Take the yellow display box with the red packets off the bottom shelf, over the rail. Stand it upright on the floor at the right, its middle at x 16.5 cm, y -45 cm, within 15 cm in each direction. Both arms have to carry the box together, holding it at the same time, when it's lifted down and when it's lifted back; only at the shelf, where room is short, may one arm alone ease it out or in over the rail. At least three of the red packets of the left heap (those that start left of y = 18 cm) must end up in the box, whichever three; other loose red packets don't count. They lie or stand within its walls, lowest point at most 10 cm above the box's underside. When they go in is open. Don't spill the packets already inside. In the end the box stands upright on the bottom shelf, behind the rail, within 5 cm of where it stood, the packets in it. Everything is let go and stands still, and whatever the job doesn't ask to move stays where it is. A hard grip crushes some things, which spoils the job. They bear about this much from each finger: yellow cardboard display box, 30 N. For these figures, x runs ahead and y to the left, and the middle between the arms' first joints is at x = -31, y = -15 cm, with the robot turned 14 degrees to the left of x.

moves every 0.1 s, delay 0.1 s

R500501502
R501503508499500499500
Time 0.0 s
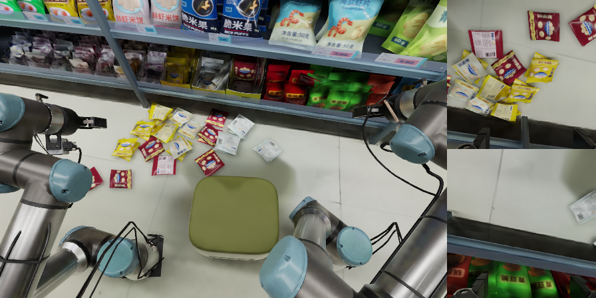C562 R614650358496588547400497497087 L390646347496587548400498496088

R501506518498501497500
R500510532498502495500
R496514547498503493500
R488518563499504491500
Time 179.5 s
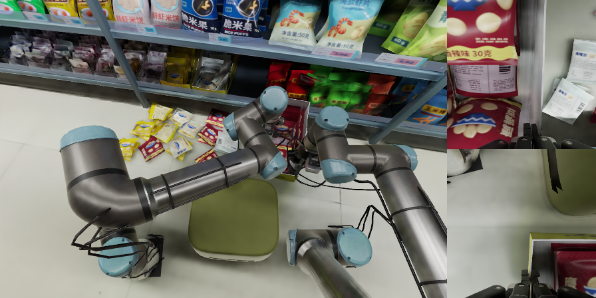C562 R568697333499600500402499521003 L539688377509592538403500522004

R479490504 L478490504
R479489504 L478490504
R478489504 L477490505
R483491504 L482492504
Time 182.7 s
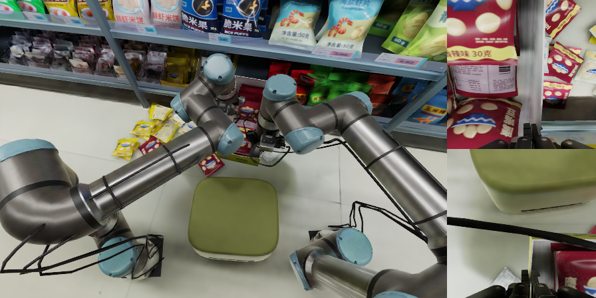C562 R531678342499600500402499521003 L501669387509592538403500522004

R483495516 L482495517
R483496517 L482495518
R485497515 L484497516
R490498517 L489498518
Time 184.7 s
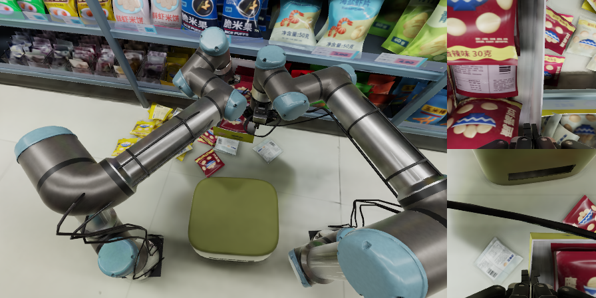C562 R528677366499600500402499521003 L498668411509592538403500522004

R503505513 L502505513
R502507511 L501507511
R502509510 L501509510
R502509509 L501510510
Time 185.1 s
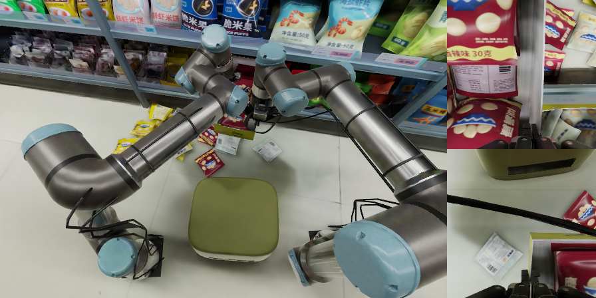C562 R528678369499600500402499521003 L499668414509592538403500522004

R502509509 L502510509
R502509508 L502510509
R502509507 L502510508
R502509506 L501509507
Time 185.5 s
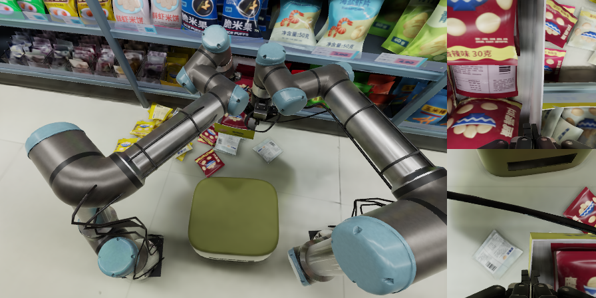C562 R529679371499600500402499521003 L499670416509592538403500522004

R502508506 L501509506
R502508505 L501508506
R501507505 L501507505
R501507504 L501507505
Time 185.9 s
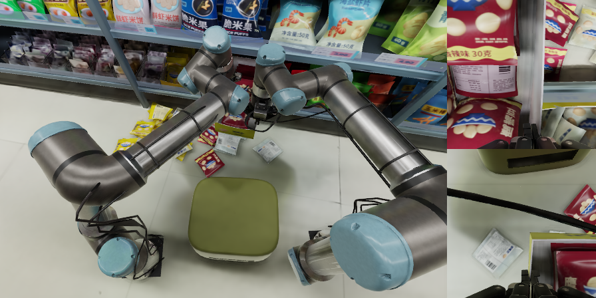C562 R529681373499600500402499521003 L500672417509592538403500522004

R501506504 L501506505
R501506504 L501506504
R501506504 L501506504
R501506503 L501506504
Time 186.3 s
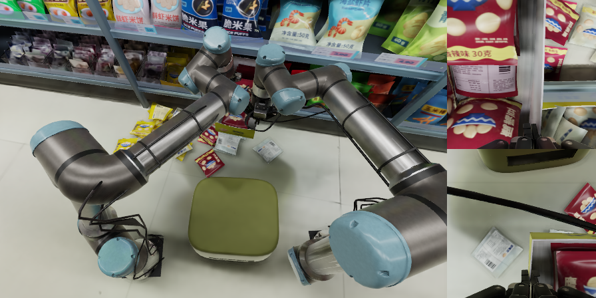C562 R529682373499600500402499521003 L500673418509592538403500522003

R501506503 L501506504
R501505503 L501505504
R501505503 L501505504
R501505503 L501505504
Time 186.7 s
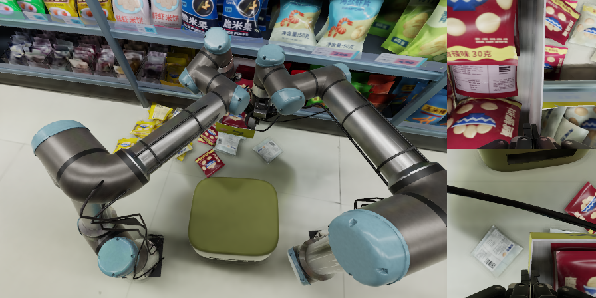C562 R529682374499600500402499521003 L500673419509592538403500522003

R501506503 L501505504
R501506503 L501506504
R501505503 L501505503
R501504502 L500504503
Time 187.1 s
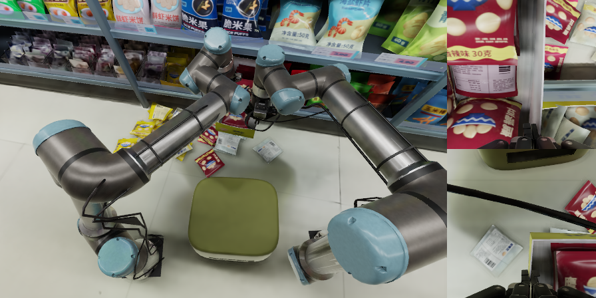C562 R529683375499600500402499521003 L500674419509592538403500522003

R501504502 L500504502
R501503501 L500504502
R501503501 L500503501
R501503500 L500503501
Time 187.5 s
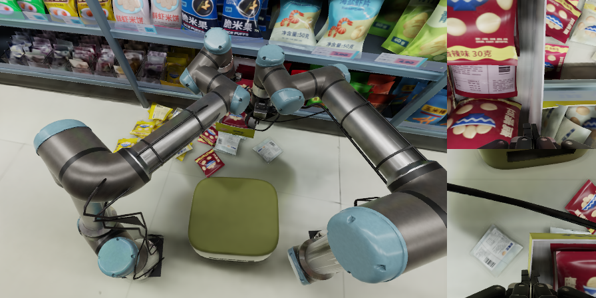C562 R529684375499600500402499521003 L500675420509592538403500522003

R501502500
hold
hold
hold
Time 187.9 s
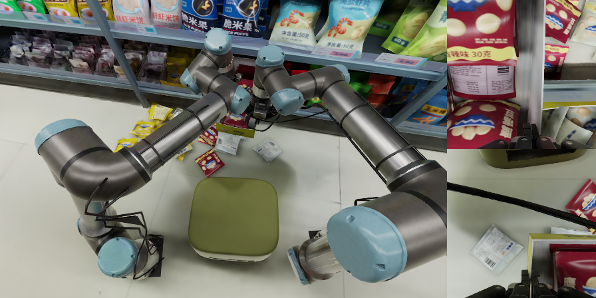C562 R530684375499600500402499521003 L500675420509592538403500522003

hold
hold
L500499500500500500515
L500499500500500500515
L500499500500500500515
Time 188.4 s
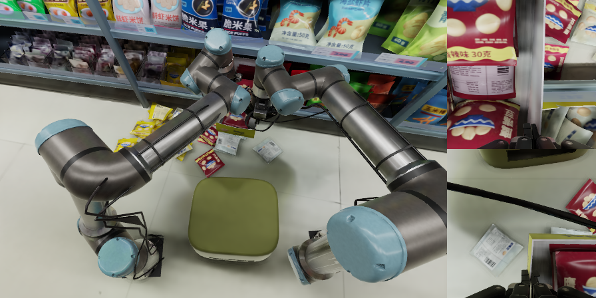C562 R530684375499600500402499521003 L500675420509592538403500522003

L500499500500500500515
L500499499500500500510
hold
hold
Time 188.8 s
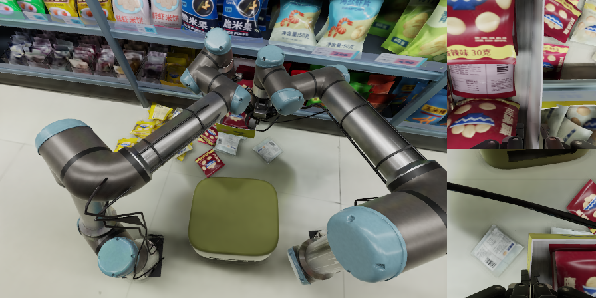C562 R530684375500600500402500521003 L500675420509592538403500522018

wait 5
L499495498
L499490496
L498485494
L498480493
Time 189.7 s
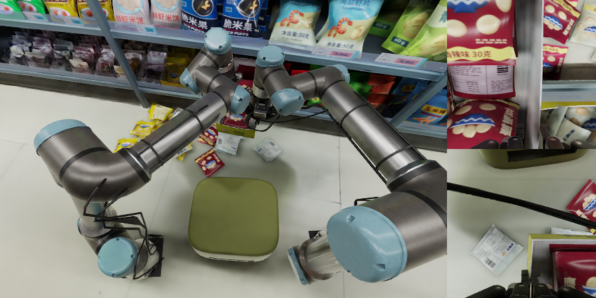C562 R530684375500600500402500521003 L500674419509592538403500522018

L499477492
L499477492
R501499506 L497481492
R502497512 L495484493
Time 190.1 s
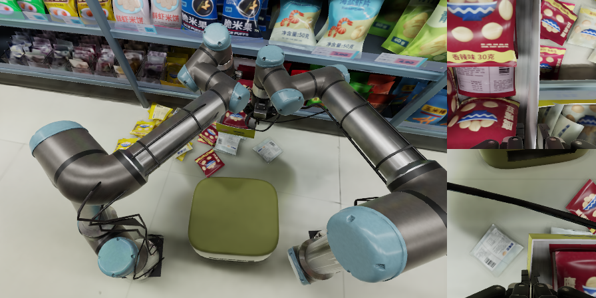C562 R530684375499600500402499521003 L499670417509592538403500522018

R503497517 L493487494
R505497521 L492489495
R505497522 L491491495
R505497523 L490493495
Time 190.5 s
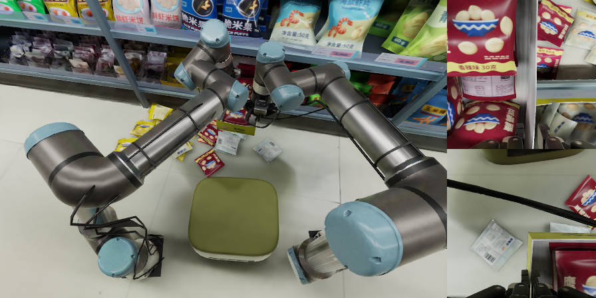C562 R530683379499600500402499521003 L498666416509592538403500522018

R505497523 L490493495
R505498522 L491493495
R505498522 L491493495
R505498522 L491493496
